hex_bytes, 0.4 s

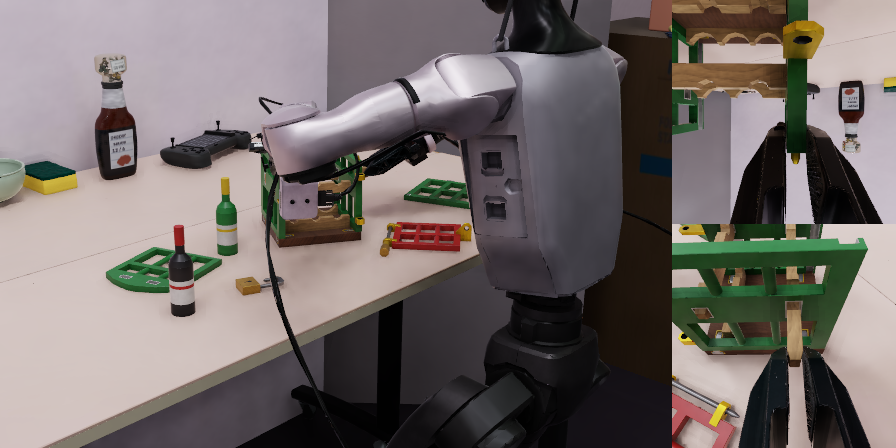R 52 384 1385, -83 50 -24, -27 1 96, 8. L -78 347 1259, -25 49 83, -96 -1 -28, 10. Camera 466, 0 32 95, 100 0 0

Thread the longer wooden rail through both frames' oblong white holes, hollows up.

84B80188E802817806FFF8027FE7FD800800800FFF
